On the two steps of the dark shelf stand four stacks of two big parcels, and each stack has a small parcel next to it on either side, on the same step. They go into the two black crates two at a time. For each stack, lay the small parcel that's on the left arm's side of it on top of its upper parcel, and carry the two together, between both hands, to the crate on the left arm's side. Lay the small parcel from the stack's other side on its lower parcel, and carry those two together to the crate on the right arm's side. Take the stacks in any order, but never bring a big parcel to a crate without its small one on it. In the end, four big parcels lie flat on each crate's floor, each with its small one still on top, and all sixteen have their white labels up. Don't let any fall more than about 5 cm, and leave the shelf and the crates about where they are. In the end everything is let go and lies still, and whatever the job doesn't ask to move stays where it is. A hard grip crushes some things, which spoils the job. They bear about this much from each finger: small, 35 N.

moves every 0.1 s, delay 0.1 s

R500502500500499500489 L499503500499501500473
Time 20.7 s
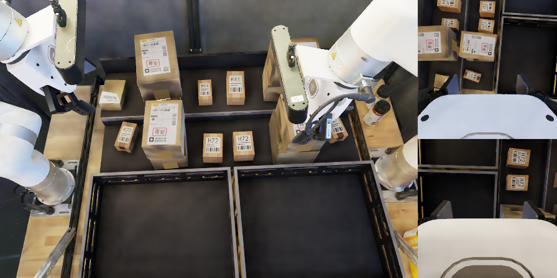C565 R540646327470595494508497400089e660611307 L441634337537592509486496599089e322624328

R500505501499498499489 L499506501499502501473
R499515504499490498492 L498520504499511502480
R497524508499482497500 L497532505498520503495
R493537513500475496500 L493547510497529504500
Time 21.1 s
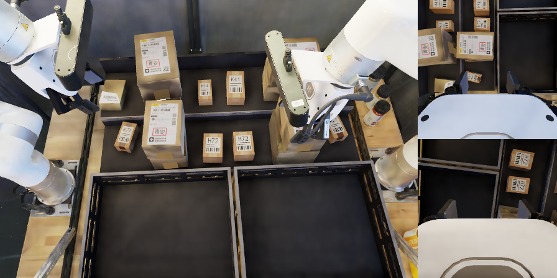C565 R539652328473596490524496403079e657609311 L440641338536593501504497600062e321627333

R490546518501469496500 L492554514498536505500
R487552523500468496500 L490558517499538506500
R484552527500467496500 L490558520500539505500
R483553527501466496500 L488559521501539505500
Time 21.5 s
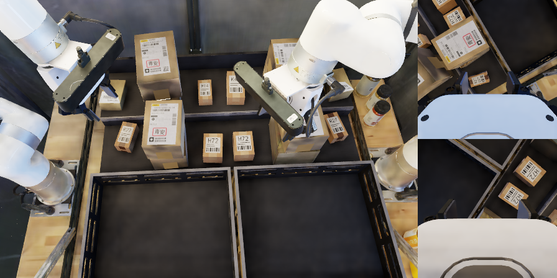C565 R533671338485597482569498428079e647605323 L436664345525596485560497580062e320633348

R482553526501466498500 L487559521501539505500
R485553523501466498500 L487559519502540505500
R487553521502465498500 L487560517502540504500
R491552514501469499500 L489559512502538504500
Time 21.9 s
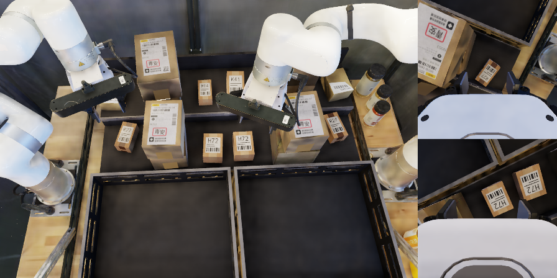C565 R526692349496598482597499475079e632605338 L431689355507598481596498528062e322640360

R495552508500473499500 L490559509503537503500
R498551504500481499500 L491559505502528502500
R500550500500490499500 L493558501500519502500
R501540499500496499500 L496549498499510502500
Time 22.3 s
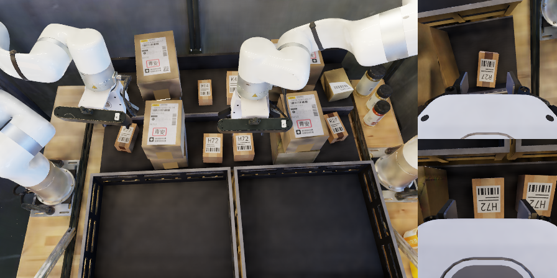C565 R524712352501599483600500504079e622608347 L429713359497599485599500484062e324645368

R501531498 L498541496498503501500
R499518500500500501500 L499525498
R500509500 L499512497499500500500
R500503500 L501504499
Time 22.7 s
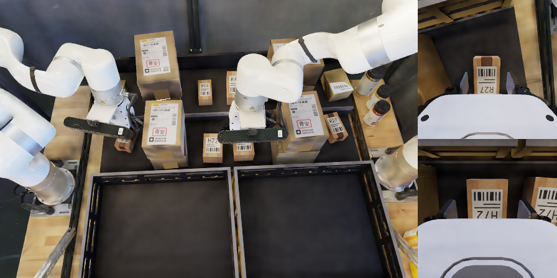C565 R523721351500598483600500505079e618610350 L429724358497599484598500481062e325647370

L500502499
hold
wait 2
R502505500 L499504501
R503510499499500499500 L498508501
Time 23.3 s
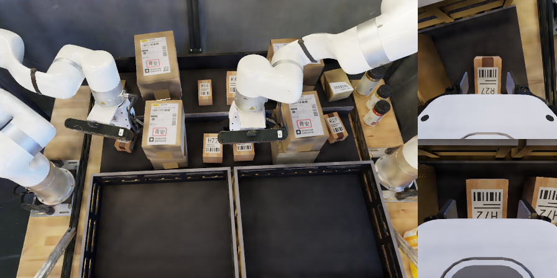C565 R523722352500599483600501505079e617611350 L429725358497599484598500481062e325647370

R503517499 L498513500
R501521500 L499516499
R502521499 L499516498
R501518499 L499514499
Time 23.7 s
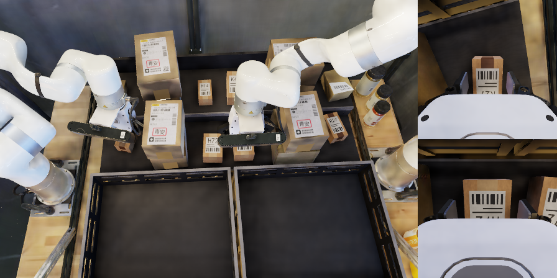C565 R524729351501598482600500505079e615612352 L429730358497599484598500481062e326647370

R500511500 L499509499
R500507500 L499505499
R500502500501500501475 L500502499500500500480
R500500500501500501475 L500500500500500500480
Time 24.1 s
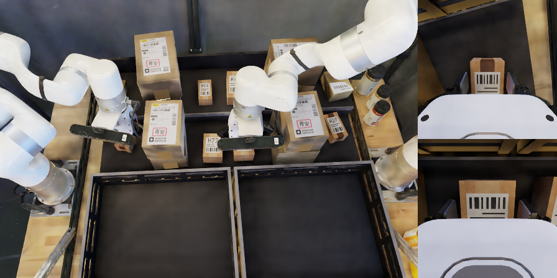C565 R523732351501598482600500505072e613613353 L429733358497599484598500481056e326647371

R501499500500500500482 L500499500500500500486
R500499500500500500494 L500499500500500500494
R500500500500500500494 L500500500500500500494
R500500500500500500494 L500500500500500500494
R500500500500500500504 L500500500500500500504
hold
R499495500 L501495500
R497490501500501501500 L503491500
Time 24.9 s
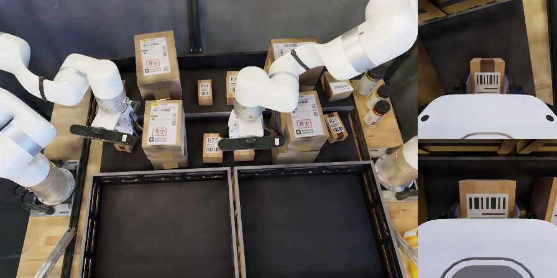C565 R524732351501598482600500505060e614613352 L429732357497599483598500481048e326647371

R495473502 L504476501500500498500
R496460501500500502500 L504462501
R494449501 L505452503
R497446501 L504449503
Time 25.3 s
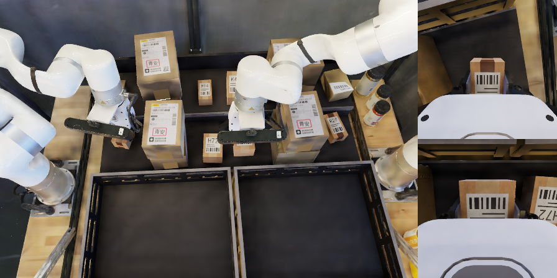C565 R523718351500598482600501504060e619610349 L429719357497598482598500481048e325646370

R496445502 L503448503
R496445502 L503447503
R504445502 L508447501
R511445503501501501500 L513449500501498500500
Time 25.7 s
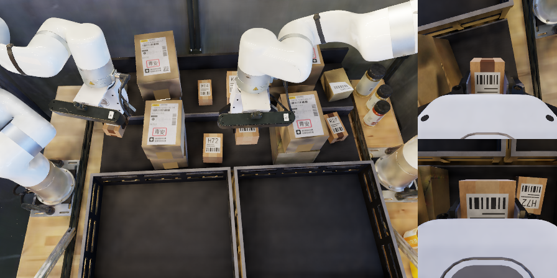C565 R524696352500598482600501505060e627606342 L430697357498598482598499481048e328642369

R530451506 L527455497502495501500
R546457508501500500500 L541461494502494501500
R558475511501500499500 L549478491501493501500
R561489510501499500500 L555491490501492501500
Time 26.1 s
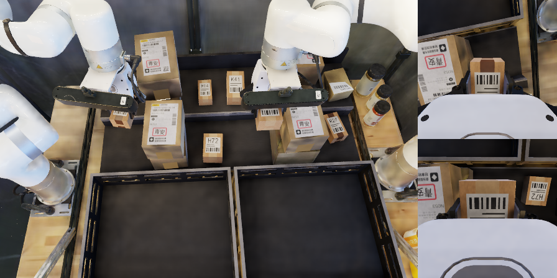C565 R541679354500598482600501506060e640604330 L446682353498599483599500490048e342631371

R558505509501499499500 L549507491501492502500
R550514508500499499500 L543516494501492501500
R532515505500499500500 L527516497500494500500
R515512503500499501500 L514511499500496499500
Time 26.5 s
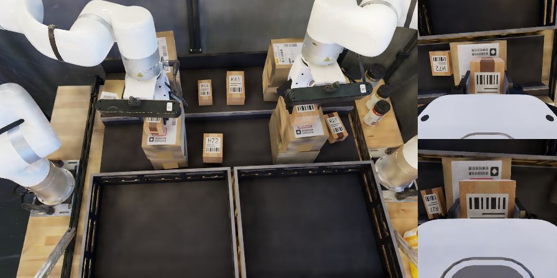C565 R560683357501598482600500509060e652606319 L463686349500599483600500500048e356622370

R506506500 L506506500
R502502500 L501503500
hold
hold
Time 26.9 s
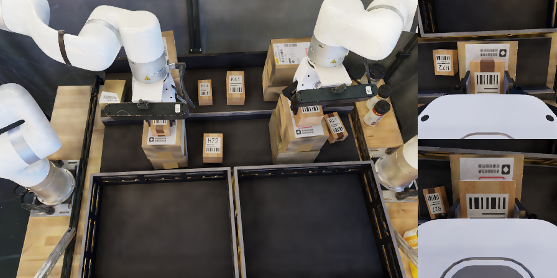C565 R562684357501598482599501510060e654606317 L465687350501599483600500502048e358621370

hold
R500500500500500500522 L500500500500500500522
R500500500500500500522 L501499500500500500522
R499494501501500500517 L501495500500500500516
R498487501501500501505 L501491500
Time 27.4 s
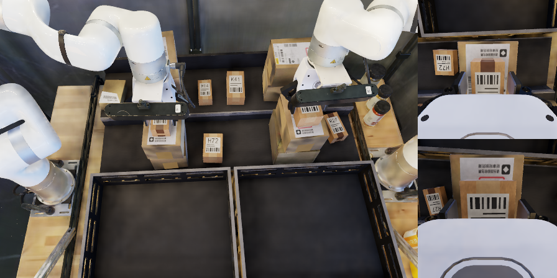C565 R562684357501598482599500510081e654606317 L465687350500599483600500502068e358621369

R497477500499504501500 L500481500500499499500
R498471500497508500500 L499473500500497499500
R485480499494517500500 L496478501501487500500
R473493497492525500500 L492488502502479500500
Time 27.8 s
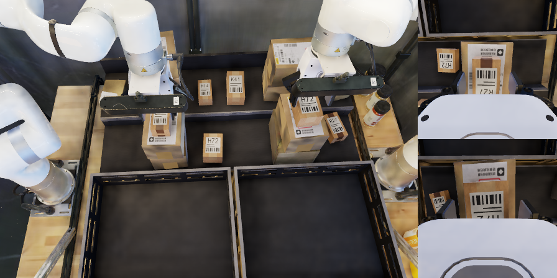C565 R559675357498597478600501494081e652606319 L464679350502599483599500512069e356620367

R456501495491530501500 L487496501502473500460
R442501494491533502500 L484499499501468500460
R437503493492532503500 L481500500501467501460
R434503493493533504500 L479500500502466501461
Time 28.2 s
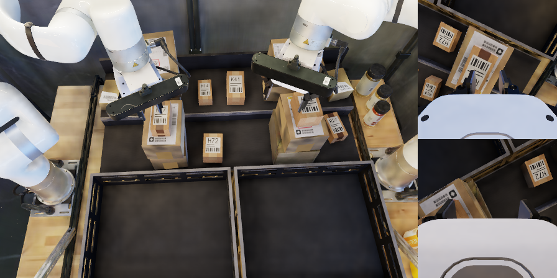C565 R537675355481594470584500446081e644604326 L458678351508599488582500557027e346620361

R434504492494533505500 L478501500502466501473
R435506491494532505500 L477502500501467501489
R433516492496533506500 L479511500501466501500
R432525494499533507500 L481519500502465502500
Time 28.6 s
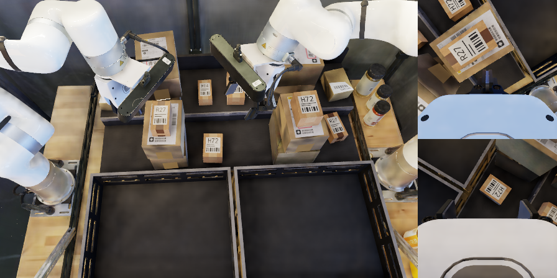C565 R507677355458589481543501410081e634605335 L449679353512599495539500592000e336620351

R440533493499528507500 L485526499501470502500
R446535496499523508500 L491528499500474501500
R471525498499511504500 L495518499500486501500
R486513501498507502500 L498509498500495501500
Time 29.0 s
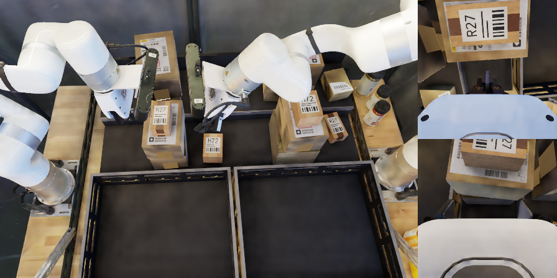C565 R487689352446584496511503401081e622608346 L445689353511599500503500600000e331620344

R486502503497510504500 L501505500500494499500
R491502501498506502500 L500504500500496500500
R498502503
R499499502
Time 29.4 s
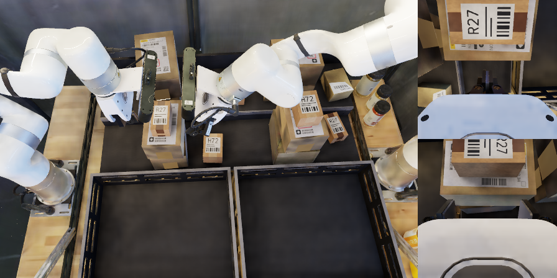C565 R483690353443582500501500400081e618610347 L445690353511599500498500600000e331620343

hold
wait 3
R501507500 L499504500
R502513500500499499500 L498509500
R502523500 L498516500
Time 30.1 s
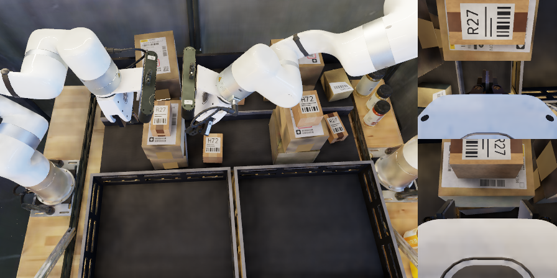C565 R483692353443582499502500400081e617610348 L445691353511599500498500600000e331620342

R499527500 L499520499
R499526500 L500518499
R498521501 L502515500
R495511501500500501500 L505509500
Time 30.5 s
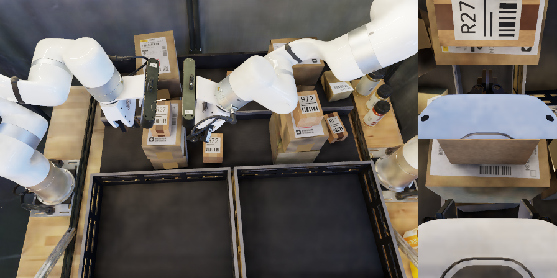C565 R482701353443582499502500400081e613612349 L446698353512599500498500600000e332619342

R494506500 L505506499
R494502501 L505503500
R494500500 L505501501
R495497500500501501500 L505497501500500499500
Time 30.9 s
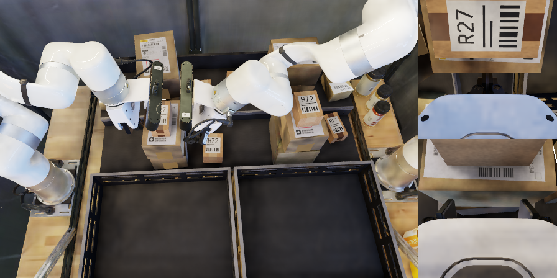C565 R480702353443582499502500400081e611614350 L448699353511599500498500600000e335617343

R496494499 L505495501
R497490500 L505490500
R496485500 L505486501500501498500
R496485500 L505487501
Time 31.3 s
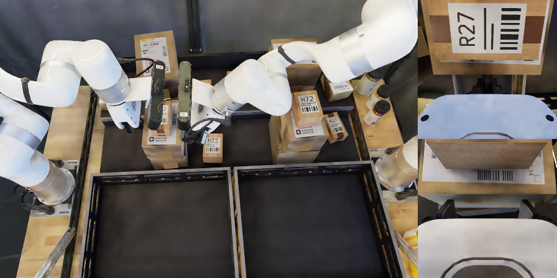C565 R480701353443582500501500400082e611614350 L448697353511599500498500600000e335617343

R496486499 L504488501
R497489499 L504492500
R497492500 L504494501
R497494500 L504496501
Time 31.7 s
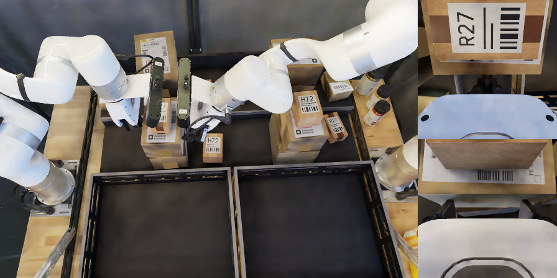C565 R480699353443582500501500400082e612613349 L448695353511599500499500600000e335617343

R497494499 L504496500
R496494499 L504496500
R496494500 L504496501
R497494500 L504496501
R497494500 L504496501
R496492498 L504493499
R496490496500499502500 L504490498
R494489488 L501490490
R492490481501498502500 L499492483
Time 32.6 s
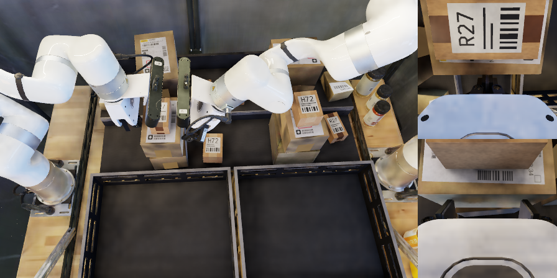C565 R479698351443582499501500400082e612613349 L448694351511599500498501600000e334618343

R488492471501498502500 L496494472
R486493463 L494496465
R485494459 L492497460501502498500
R484493458 L491496459
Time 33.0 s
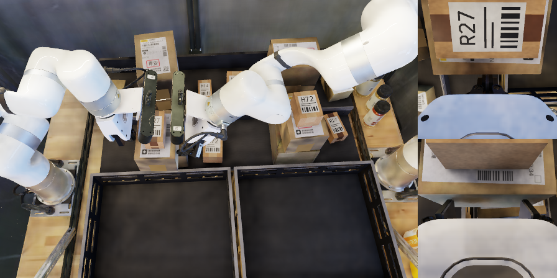C565 R476697338443582499502501400082e609614345 L444693337511599500498501600000e330621344

R484493458 L491496458
R484494458500498502500 L491497458
R484494459 L491497459
R484494459 L491497459
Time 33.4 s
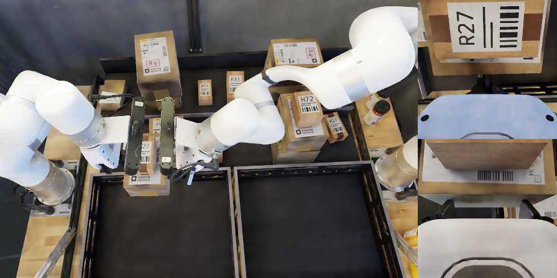C565 R471697320443582499504501400082e604616339 L439693319511599500498501600000e328623346

R484494458 L490497459501500499500
R484494459 L490498459
R485494459 L490498459
R485494459499499502500 L490498459
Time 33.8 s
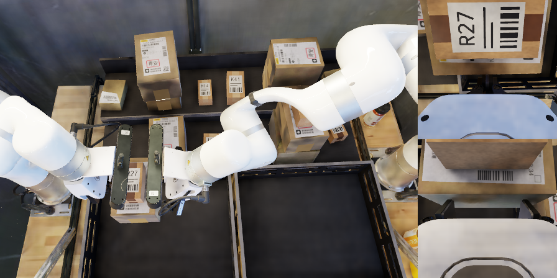C565 R466696302442582498504501400082e598620333 L434693301511599500497500600000e330622347

R485495459 L491498459500500499500
R485497459 L491499459
R485498459 L490500459
R485499459 L489501459501501500500
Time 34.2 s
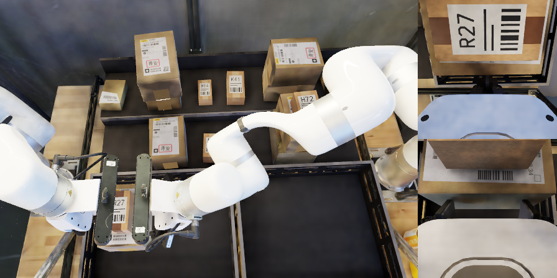C565 R461696285442581498504500400082e592627326 L429693283511599500496501600000e335618346

R486506461 L490507461
R487512463500500500500 L490514463501500500500
R490517472 L493517471
R491517478 L495518477501500500500
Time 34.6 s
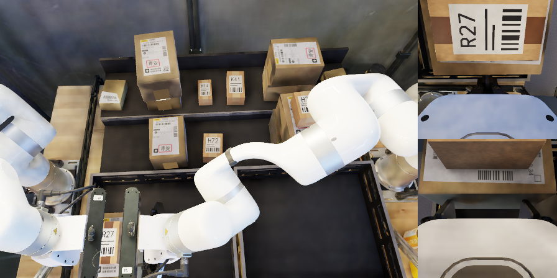C565 R456701269442581498505500400082e586635319 L425698268511599500496500600000e342613342

R494511489 L498512486500499499500
R496505496 L501506493
R497499500 L502502497
R497497502 L502500499
